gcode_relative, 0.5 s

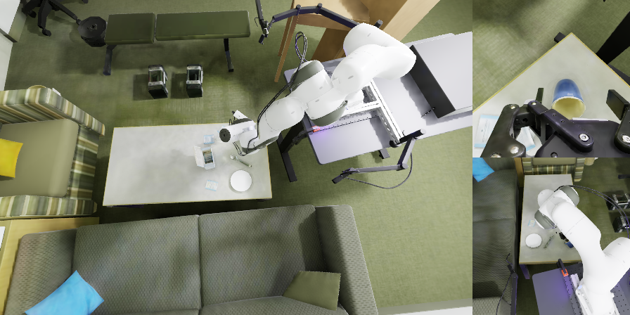R 457 -47 126, -47 -34 -82, -58 81 0, 87. Camera 652 426 1251, -7 -27 -96, -97 24 0

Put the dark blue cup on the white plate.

G91 G1 X0.0 Y-0.2 Z0.1 A0.0 B0.0 C0.0 S87.2
